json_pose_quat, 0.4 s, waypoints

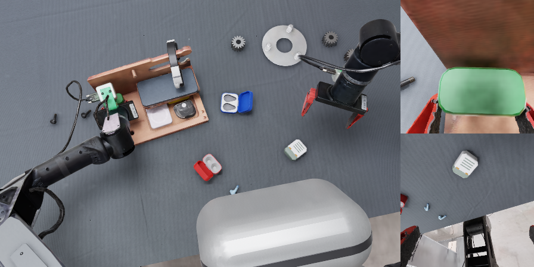R 338 -256 204, -32 19 -93, -49 -87 -1, 98. L 536 249 44, 66 8 -75, 12 -99 0, 58. Camera 165 84 1024, 24 -5 -97, -21 -98 0
{"right": {"position": [0.338, -0.256, 0.204], "rotation": [0.052, -0.950, 0.249, 0.182], "gripper": 0.098}, "left": {"position": [0.536, 0.249, 0.044], "rotation": [0.021, -0.933, -0.058, -0.354], "gripper": 0.058}}

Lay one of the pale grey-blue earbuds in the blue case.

{"right": {"position": [0.339, -0.256, 0.204], "gripper": 0.099}, "left": {"position": [0.535, 0.248, 0.042], "rotation": [0.020, -0.935, -0.054, -0.350], "gripper": 0.068}}
